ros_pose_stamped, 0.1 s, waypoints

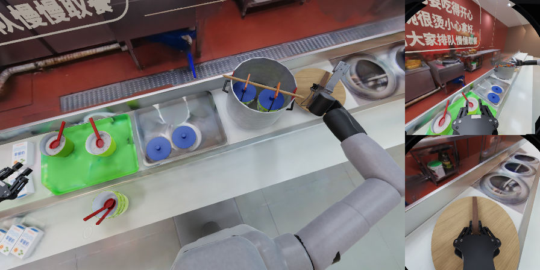R 509 -703 57, 49 -64 -59, -80 -61 0, 18. L 427 452 316, 68 -69 -26, -71 -71 0, 30. Camera 187 4 845, 32 -11 -94, -31 -95 0
right_pose: {position: {x: 0.5092, y: -0.7030, z: 0.0574}, orientation: {x: 0.799, y: -0.395, z: 0.406, w: 0.202}}
right_gripper: {position: 0.0179}
left_pose: {position: {x: 0.4265, y: 0.4523, z: 0.3161}, orientation: {x: 0.733, y: -0.303, z: 0.562, w: 0.235}}
left_gripper: {position: 0.0304}

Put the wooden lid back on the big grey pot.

right_pose: {position: {x: 0.5098, y: -0.7036, z: 0.0614}, orientation: {x: 0.798, y: -0.396, z: 0.408, w: 0.200}}
right_gripper: {position: 0.0002}
left_pose: {position: {x: 0.4263, y: 0.4529, z: 0.3158}, orientation: {x: 0.733, y: -0.304, z: 0.562, w: 0.233}}
left_gripper: {position: 0.0303}
